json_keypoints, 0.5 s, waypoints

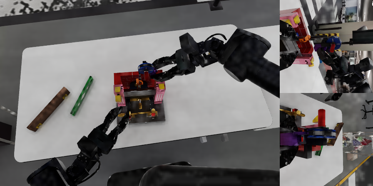R 476 -62 232, 9 82 -56, 99 -11 1, 26. L 342 81 227, 71 -69 -17, -70 -72 -1, 22. Camera 141 58 925, 35 -7 -93, -19 -98 0
{"right": {"points": [464.2, -161.0, 299.3, 452.8, -59.9, 231.6, 498.4, -64.8, 232.1]}, "left": {"points": [256.6, 163.0, 247.3, 327.1, 65.8, 226.6, 356.1, 95.6, 227.2]}}

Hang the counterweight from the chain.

{"right": {"points": [456.6, -160.2, 300.2, 458.0, -61.4, 231.4, 477.8, -63.5, 231.6]}, "left": {"points": [256.4, 162.8, 246.9, 326.7, 65.5, 226.2, 356.0, 95.5, 226.8]}}
